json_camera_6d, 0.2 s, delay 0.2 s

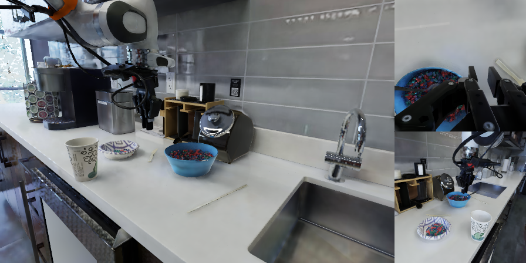R -152 -20 659, 0 96 29, -67 -21 71, 21. Camera 308, 2 -97 -26
{"arm": {"position": [-0.152, -0.020, 0.659], "rotation": [-0.739, 0.189, -0.647, -0.674, -0.214, 0.707], "gripper": 0.021}}

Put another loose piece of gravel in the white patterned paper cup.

{"arm": {"position": [-0.097, -0.006, 0.676], "rotation": [-0.838, 0.123, -0.532, -0.546, -0.229, 0.806], "gripper": 0.021}}
